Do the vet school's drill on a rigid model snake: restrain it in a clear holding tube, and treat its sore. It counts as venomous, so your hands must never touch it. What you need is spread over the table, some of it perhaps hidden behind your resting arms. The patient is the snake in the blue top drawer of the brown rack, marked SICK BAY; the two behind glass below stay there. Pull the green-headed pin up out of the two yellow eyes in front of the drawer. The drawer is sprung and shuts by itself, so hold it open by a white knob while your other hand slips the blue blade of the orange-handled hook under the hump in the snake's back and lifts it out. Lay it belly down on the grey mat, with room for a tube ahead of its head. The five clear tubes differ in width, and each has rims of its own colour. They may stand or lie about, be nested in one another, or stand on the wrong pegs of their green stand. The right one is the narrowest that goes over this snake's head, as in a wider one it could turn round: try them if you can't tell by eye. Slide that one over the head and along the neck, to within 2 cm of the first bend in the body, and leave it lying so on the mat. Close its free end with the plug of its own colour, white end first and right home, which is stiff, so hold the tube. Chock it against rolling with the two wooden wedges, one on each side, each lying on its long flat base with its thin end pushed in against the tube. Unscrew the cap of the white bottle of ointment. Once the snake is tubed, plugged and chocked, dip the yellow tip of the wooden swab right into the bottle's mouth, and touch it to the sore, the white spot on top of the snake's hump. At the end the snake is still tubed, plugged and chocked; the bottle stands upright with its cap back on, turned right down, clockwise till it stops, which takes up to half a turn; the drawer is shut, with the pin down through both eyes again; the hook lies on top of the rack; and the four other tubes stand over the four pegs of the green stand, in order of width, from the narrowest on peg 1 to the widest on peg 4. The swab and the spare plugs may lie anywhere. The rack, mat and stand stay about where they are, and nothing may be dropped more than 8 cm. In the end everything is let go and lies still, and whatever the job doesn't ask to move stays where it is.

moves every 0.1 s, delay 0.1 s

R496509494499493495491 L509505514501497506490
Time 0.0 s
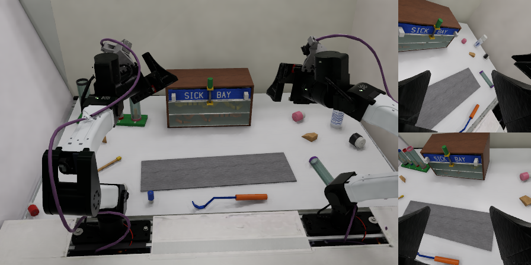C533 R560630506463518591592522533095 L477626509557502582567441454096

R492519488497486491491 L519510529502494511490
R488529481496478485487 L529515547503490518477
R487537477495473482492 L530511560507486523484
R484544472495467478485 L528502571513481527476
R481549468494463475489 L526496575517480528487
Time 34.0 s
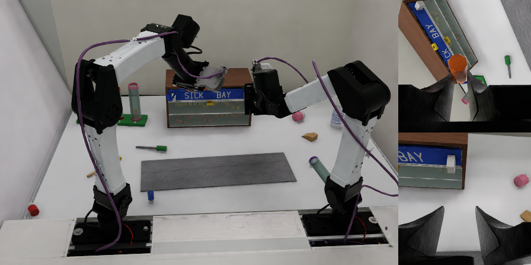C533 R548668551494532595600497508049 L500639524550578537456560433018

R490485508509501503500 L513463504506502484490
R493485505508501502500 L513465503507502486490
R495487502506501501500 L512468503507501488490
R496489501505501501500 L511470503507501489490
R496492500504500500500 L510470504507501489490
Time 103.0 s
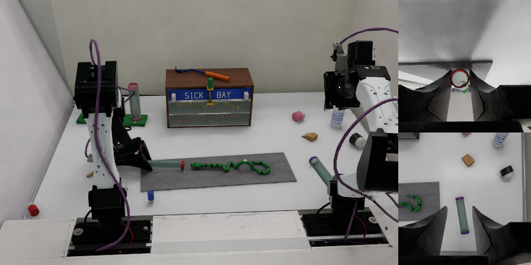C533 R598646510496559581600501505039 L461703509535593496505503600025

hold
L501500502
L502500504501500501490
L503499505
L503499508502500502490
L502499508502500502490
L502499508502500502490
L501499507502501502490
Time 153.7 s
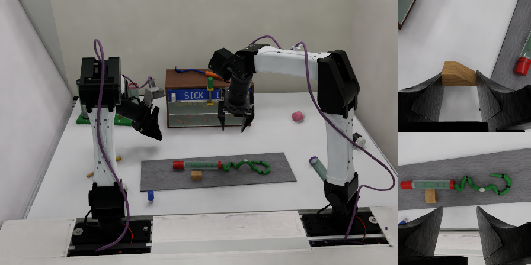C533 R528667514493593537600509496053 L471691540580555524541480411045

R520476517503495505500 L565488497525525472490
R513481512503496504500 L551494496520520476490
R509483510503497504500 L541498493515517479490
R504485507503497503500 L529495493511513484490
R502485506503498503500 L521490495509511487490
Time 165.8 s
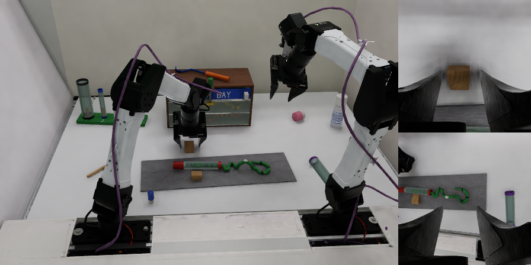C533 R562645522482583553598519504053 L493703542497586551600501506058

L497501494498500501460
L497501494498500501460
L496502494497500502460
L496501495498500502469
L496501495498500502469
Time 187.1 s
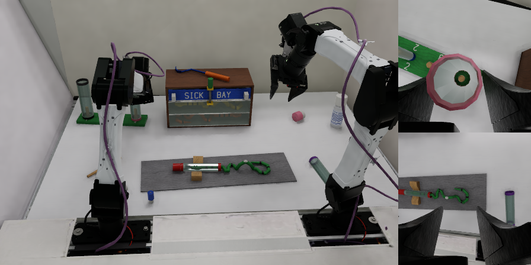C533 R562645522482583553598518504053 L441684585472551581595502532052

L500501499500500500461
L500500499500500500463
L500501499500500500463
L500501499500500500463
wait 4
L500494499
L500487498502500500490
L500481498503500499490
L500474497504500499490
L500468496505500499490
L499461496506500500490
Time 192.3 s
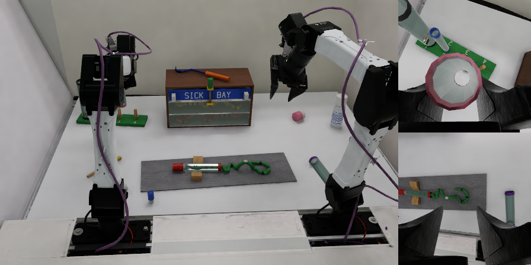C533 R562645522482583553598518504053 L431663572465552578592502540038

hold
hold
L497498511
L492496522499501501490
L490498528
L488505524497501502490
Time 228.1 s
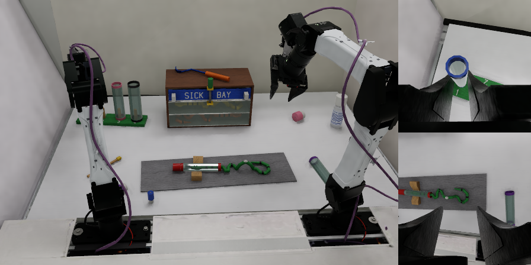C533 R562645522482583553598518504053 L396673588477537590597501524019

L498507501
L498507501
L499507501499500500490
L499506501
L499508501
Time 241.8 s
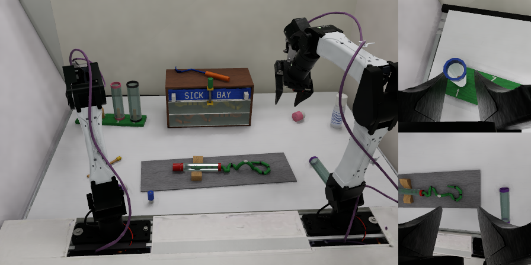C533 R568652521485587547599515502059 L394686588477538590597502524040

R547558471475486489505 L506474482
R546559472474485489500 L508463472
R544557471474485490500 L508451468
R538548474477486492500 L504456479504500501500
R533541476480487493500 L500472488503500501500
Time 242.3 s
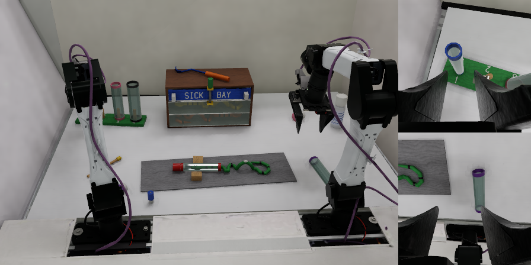C533 R587672513495598519600504509067 L397678582478538590597502523040

R527532480484489495500 L497494493
R522526482486491495500 L497509494
R517519486489493496500 L497509494
R513514489492494497500 L497508495
R509510491494496498500 L497506495
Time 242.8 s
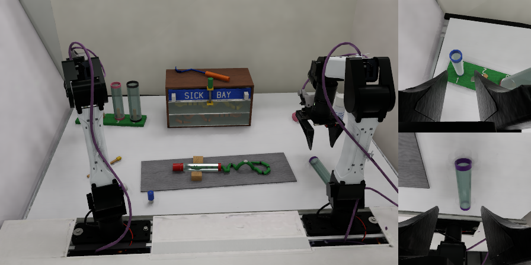C533 R595682508499600503598501518067 L398673580478535591597502523040

R506507492495497499500 L498503497
R504506493495498499500
R503506493495499499500
R503505493495499499500
R503505493496499499500
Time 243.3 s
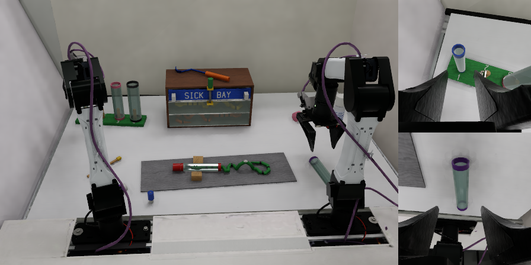C533 R596683508499600502598500520067 L397674579478537590597501523040

R503504493496499499500
R502503493497500500500
R502501495
R501500496
R500500498
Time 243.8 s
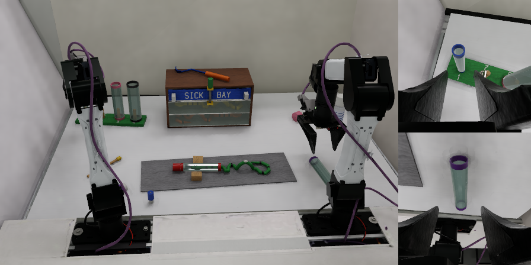C533 R597685507500600500598500520067 L397674579478537590597501523040

R499500498
R499500498
hold
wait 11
R500516498500500500489
R499533496500500500489
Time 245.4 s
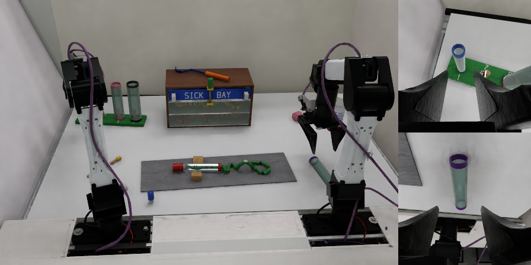C533 R597685506500600499598500520066 L397675579478537590597502523040

R499544497500500500492
R499545506503500500500
R499536515506500500500
R499527517507500500500
R499518517507500500500
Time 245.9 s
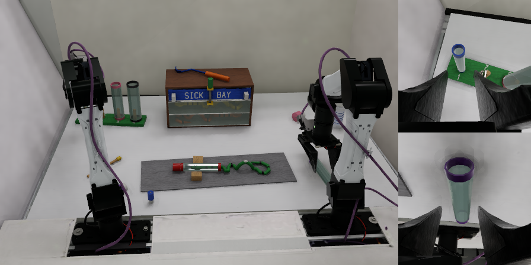C533 R597698501500600492598502520057 L397675579478537590597502523040

R499513515507500500500
R499509512505500500500
R499506510504500500500
R499504509503500500500
R499503508
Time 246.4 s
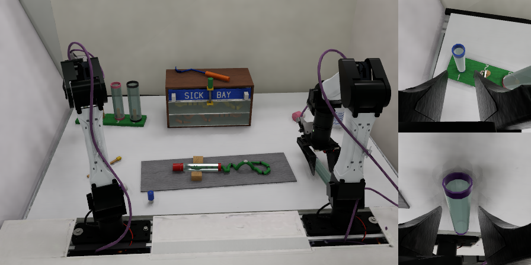C533 R597703503500600496598501520057 L397675579478537590597502523040

R499503507
R499503507
R499502506
R499501505
R499500503
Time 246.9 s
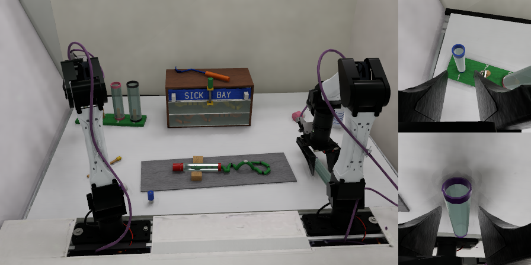C533 R597704504500600498598501520057 L397674579478537590597502523040

R499499502
hold
hold
hold
R500499501500500500460
R500499501500500500460
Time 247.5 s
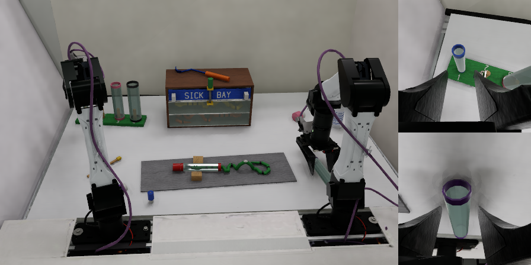C533 R597704505500600498598500521051 L397674579478537590597502523040

R500499501500500500460
R500499501500500500470
R500499501500500500470
R500499501500500500470
hold
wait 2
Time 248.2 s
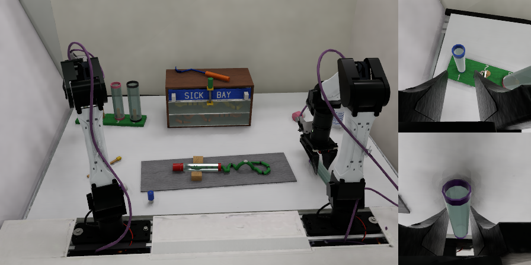C533 R597704505500600498598500521031 L397674579478537590597502523040

hold
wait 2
R500486500
R500472500
R497460500501500501490
R494453498502499501490
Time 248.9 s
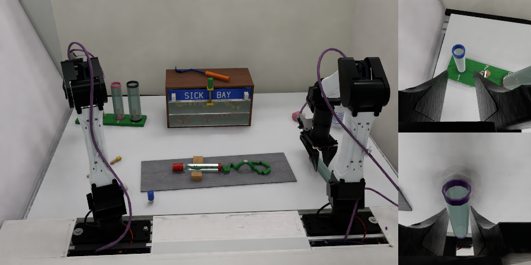C533 R597700507500600499598500520031 L397674579478537590597502523040

R482451498505497504490
R471452498507495507490
R456452502511493511490
R446451506514491514490
R437451511517490517490
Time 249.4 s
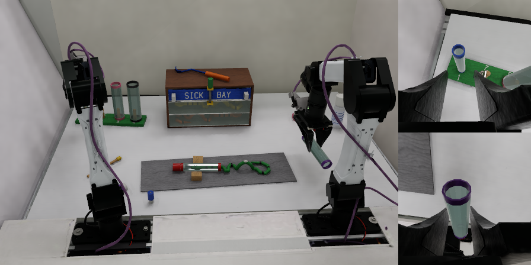C533 R588684510494599510596503527031 L397674579478537590597502523040

R430452516520489520490
R425457519522489522490
R421460524525489523490
R417464530528489525490
R414464536531488527490
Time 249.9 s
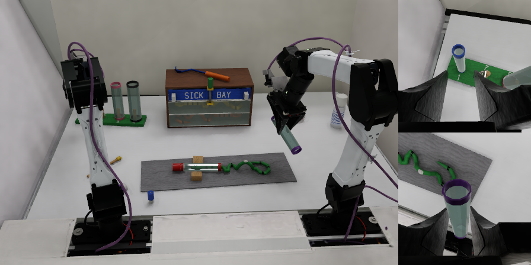C533 R564671514474593525589513543031 L397674579478537590597502523040

R412465540533488528490
R410468540534487529490
R409474539534487529490
R407477541534486530490
R407484542534486530490
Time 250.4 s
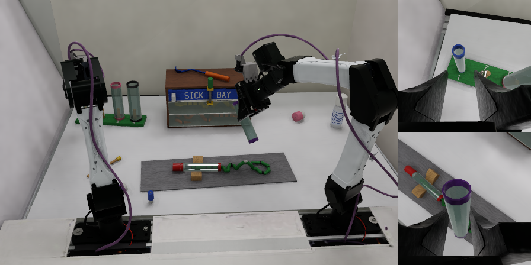C533 R534664524446571545575518563031 L397674579478537590597502523040

R407485542535486530490
R411488538535486530490
R416487535535486530490
R429485530533487528490
R441482525531489526490
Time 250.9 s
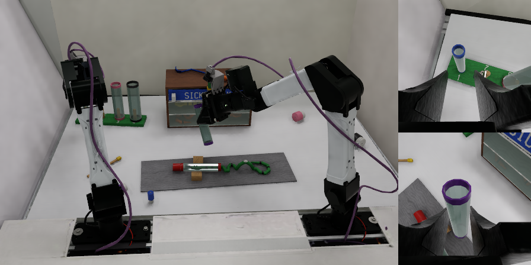C533 R499674536422540548558515580031 L397674579478537590597502523040

R454474520528491524490
R460465518527493522490
R469458514524494520490
R477457511521495517490
R485461507517497513490
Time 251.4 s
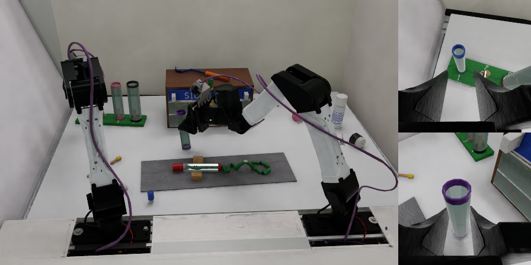C533 R485681541414521546549509587031 L397674579478537590597502523040

R491465505514498510490
R494469504512499508490
R495472503510499507490
R495474503510499507490
R495474503509499507490
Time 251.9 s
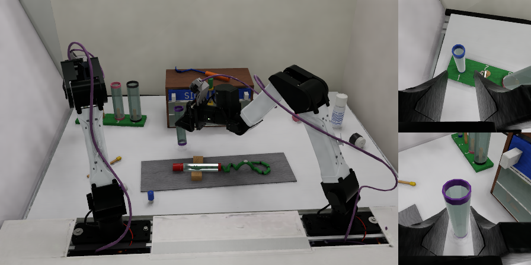C533 R483678543412513546547506588031 L397674579478537590597502523040

R496475503509499507490
R497480502507499506490
R498486502505499504490
R499492501503500502490
R500496501
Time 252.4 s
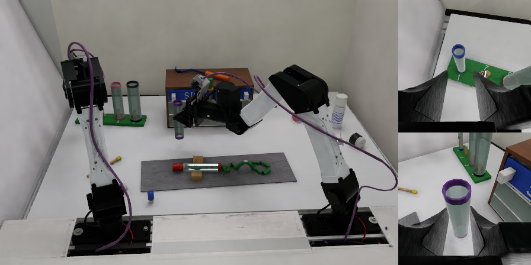C533 R481672543411505546546502589031 L397674579478537590597502523040

hold
hold
hold
hold
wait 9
R501514500
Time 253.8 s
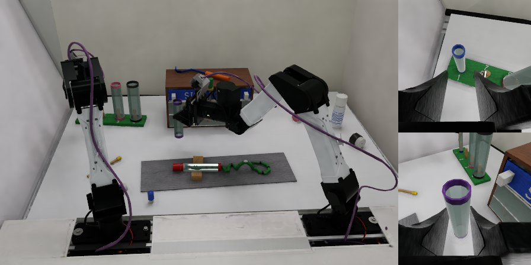C533 R481671543411504545546501589031 L397674579478537590597502523040

R500527500
R500534500
R501540499
R502532498
R503519498
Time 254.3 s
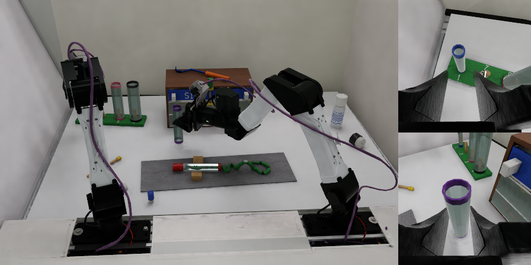C533 R481677544411505545546501589031 L397674579478537590597502523040

R502507498
R502505499
R502507498500500501523
R502508498500500501522
R502509498500500500521
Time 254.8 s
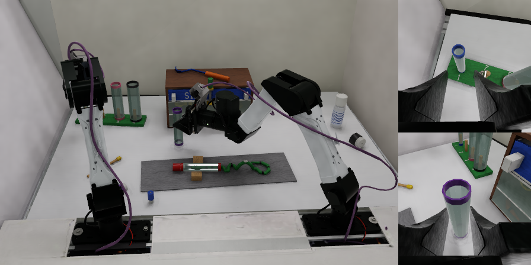C533 R481679544411504545546501589040 L397674579478537590597502523040

R502511498
R502512499
R501508499
R500504500
hold
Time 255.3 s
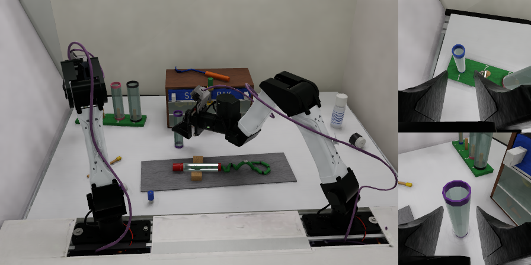C533 R481681543411503545546501589051 L397674579478537590597502523040

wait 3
R510493495 L512497487501504499507
R520485490 L525494473502508499507
R530476486 L542491459503514499512
R533455488502500502500 L553483455505519500507
R537441500503504504500 L563480455508524500517
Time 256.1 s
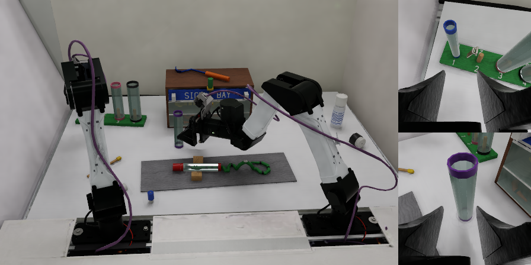C533 R487686538411510545545503589051 L403675568483538591598500519051

R543442510502507502500 L572485454508528499512
R555451519498512498500 L581493455507531499519
R564459524494515494500 L585499456506533499511
R570462525492518492500 L588503458506534498514
R573464525491519491500 L589505459506535498507
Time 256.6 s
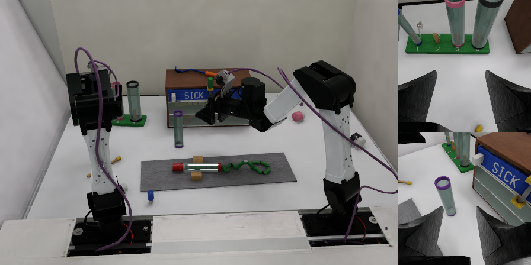C533 R504665543417508555555502584051 L429669549512530595599499488077

R566473521490517491500 L587509464506534498505
R559479519490515491500 L584511469505533498500
R546483516492512492500 L574514478505529498500
R538482512494510493500 L564515485504526499500
R528482507497508495500 L550514491504521499500
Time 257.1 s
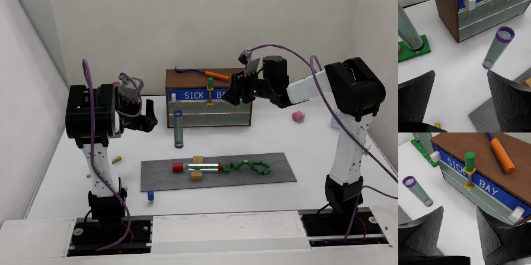C533 R525657551429519567569505572051 L458671536545523586589498454082

R521481505499506497500 L541517495502518499500
R515481504501504498500 L529518496500513499500
R511481504502503499500 L521516497499510500500
R509479504503502500500 L513513497499506500500
R508478504504502501500 L509512497498505500500
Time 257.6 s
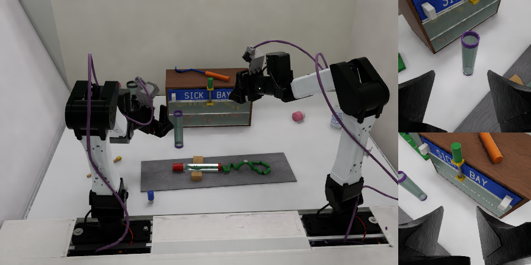C533 R530657552433527569573506568051 L473673534561518577578501438082

R507477504505502501500 L506513497497504500500
R507477504505502501500 L505516497496503500500
R505478503505502501500 L505517497495503500500
R504484502504501501500 L504517496495503500500
R502494501 L504516496495503500500
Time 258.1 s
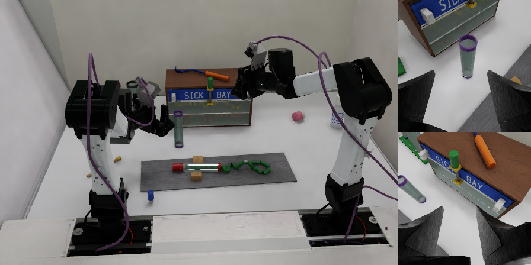C533 R532652552434524571574505567051 L474673534563516576577502436082

R501503501 L503509497497502500500
R500505500 L502503499
R499505500
R499505500
R499505500
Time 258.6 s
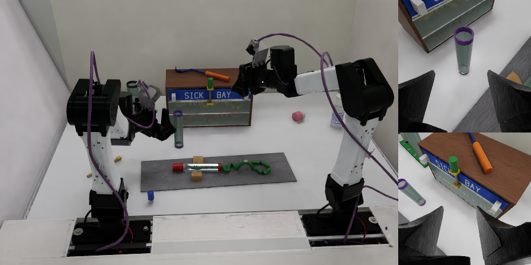C533 R532651553434523572574504567051 L475676533564518574575500434082

R499505500
R499505500
R499505500
R499505500
R499504500
R499504500
R499504500
R500503500
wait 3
L507507507500500500491
L514513513500500500491
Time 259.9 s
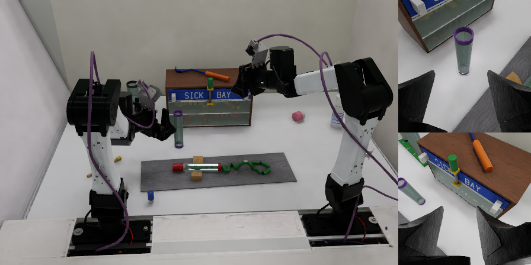C533 R532651553434524572574504567051 L475676533565518574575500434082

L518516518500499500491
L515508523503498500500
L510496526507496499500
L508492527508496499500
L507493524507496498500
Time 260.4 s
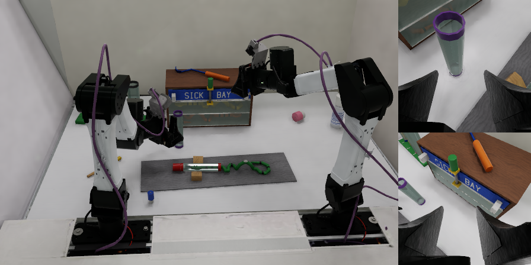C533 R532651553434524572574504567051 L482686536567524570573497432071

L506494522506496498500
L504493520506496498500
L504491518506496498500
L503490517505496498500
L503490516505497497500
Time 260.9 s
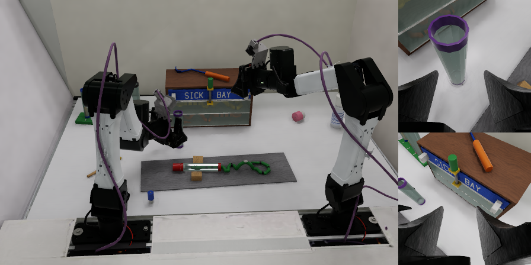C533 R532651553434524572574504567051 L485689540566524571574499432071

L502490515505497497500
L502491514504497497500
L501490511504497497500
L501488511504497498500
L499487510504497498500
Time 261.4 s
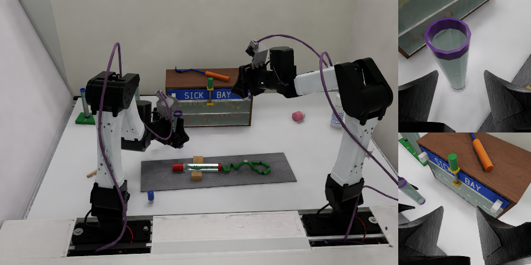C533 R532652553434524572574504567051 L486690542566523572574499432071

L499488510504497498500
L499489509504497498500
L499489509504497498500
L499490508503498498500
L500493505502498498500
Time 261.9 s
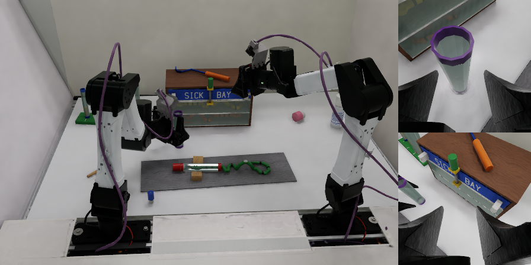C533 R532652553434524572574504567051 L486689543565521573575500434071

L500497502
hold
hold
L500502498
L500502498
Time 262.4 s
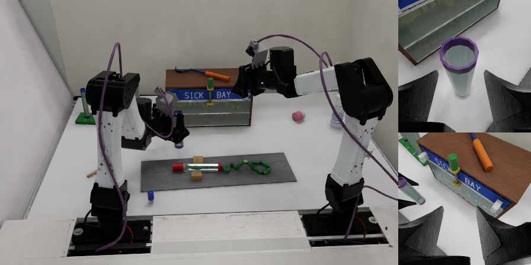C533 R532652553434524572574504567051 L486687545564518575576500435071

L500502498
L500502498
L500502498
L500502498
L500502498
L500502498
L500502499
L500502499
L500502499
L500502499
L500502499
L500502498
L500502499499501500460
L500502499499501500460
L500502499499501500460
L500502499499500500467
L500502499499500500469
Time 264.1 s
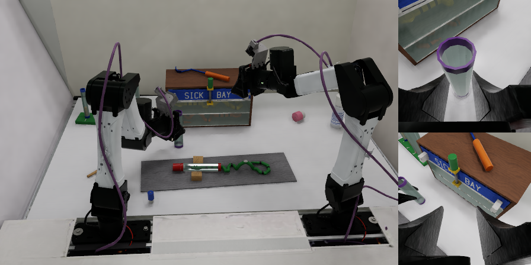C533 R532652553434524572574504567051 L486687545564518575576500435032

L500502499500500500469
L500502499499501500469
hold
hold
L500501499
L501502498
L501501499
L501501499
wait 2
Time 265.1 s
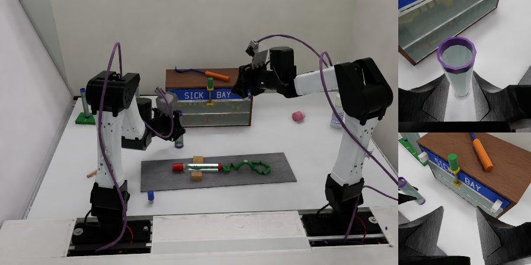C533 R532652553434524572574504567051 L487687545565518574575500434032

hold
hold
L500486500
L500472500
L494460499500498501490
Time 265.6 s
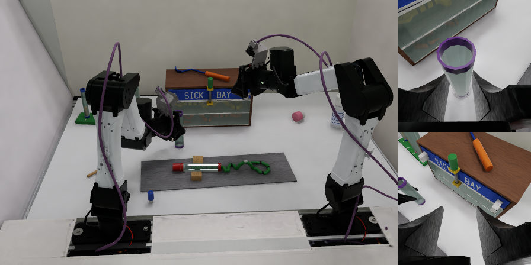C533 R532652553435524572574504567051 L487687544565519574575500434032

L489448500503495500490
L470443503506489500490
L452444505508483500490
L428450512507474500490
L414456516506469501490
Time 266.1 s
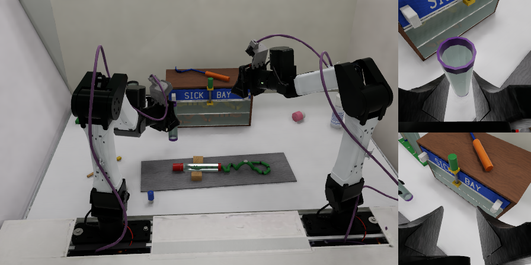C533 R532652553434524572574504567051 L479675541560523576579497439032

L408465522504466501490
L406468528503465501490
L407466537505466501490
L407462544508466501490
L411468549508467502490
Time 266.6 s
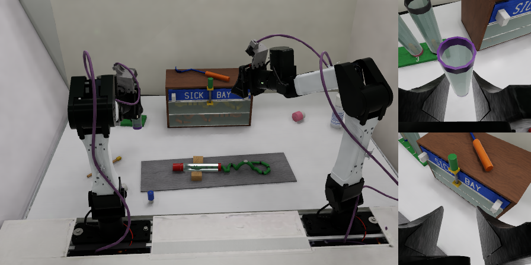C533 R532652553434524572574504567051 L447667549528525593596498471032

L416476550506469502490
L429479547506473502490
L437477544507476502490
L448476536509479503490
L455476531509482503490
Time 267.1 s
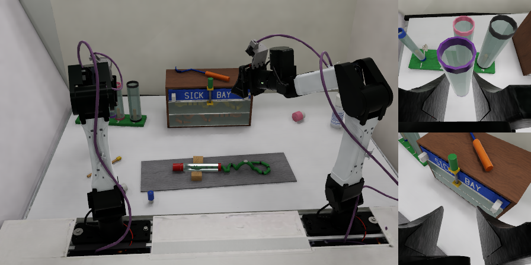C533 R532652553434524572574504567051 L424667564502527596600499498032

L464475523509485503490
L469472519509488503490
L476471513510490503490
L480471510510492503490
L482472508510493503490
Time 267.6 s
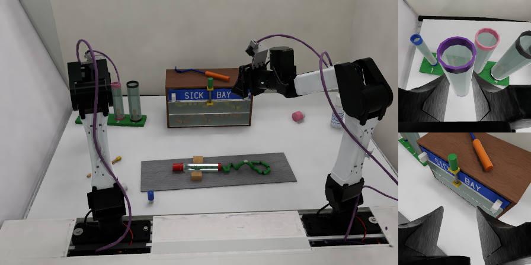C533 R532652553435524572574504567051 L417668571492528596600499508032

L483472508510493503490
L483472508510493503490
L484472508510493503490
L485473508509494502490
L489476507509496502490
